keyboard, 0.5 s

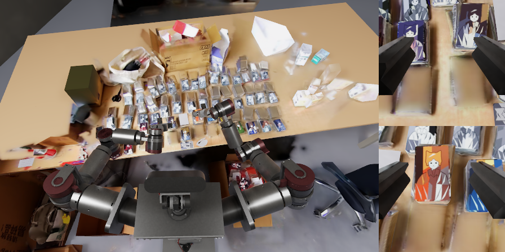R 53 1092 728, -13 81 57, 97 -1 24, 60. L -191 1085 626, -6 82 56, 99 0 11, 57. Camera 1216, -2 87 50, 100 2 0

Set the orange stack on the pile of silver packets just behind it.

esc
